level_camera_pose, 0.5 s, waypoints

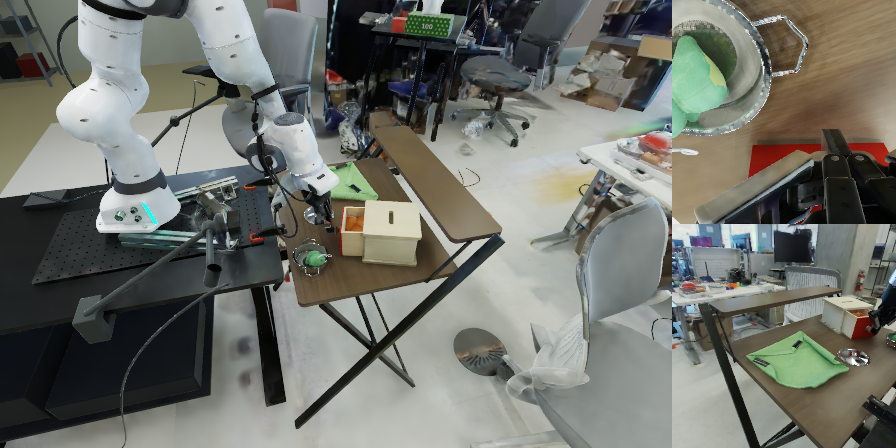R -18 680 761, 26 96 -2, 11 -1 99, 0. Camera 733, 0 66 75, 100 0 0
R496670440526596498511499599000

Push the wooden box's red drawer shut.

R508670439525597498511500599000
